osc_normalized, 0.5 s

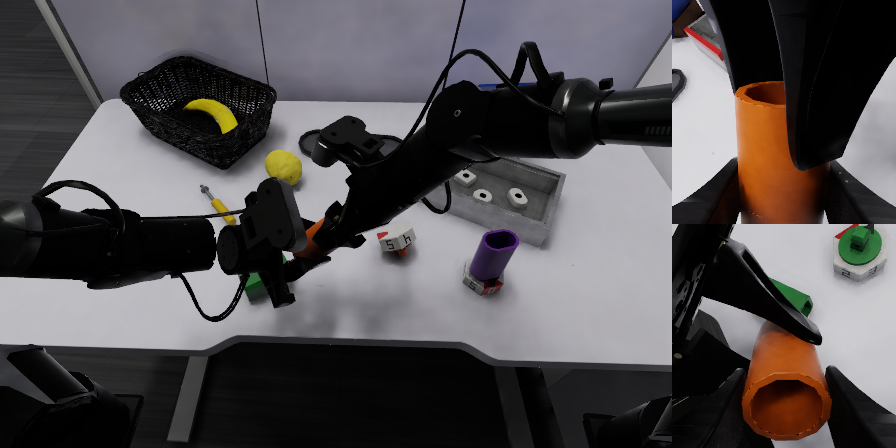R 216 39 143, 5 61 -79, 86 -44 -28, 42. L 216 63 112, 48 -70 -53, -88 -35 -33, 42. Camera -93 16 536, 63 4 -77, 5 -100 -1

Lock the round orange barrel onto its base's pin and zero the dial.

[-0.009, 0.002, 0.000, 0.000, 0.000, 0.000, 1.00, 0.000, 0.000, 0.000, 0.000, 0.000, 0.000, -0.19]
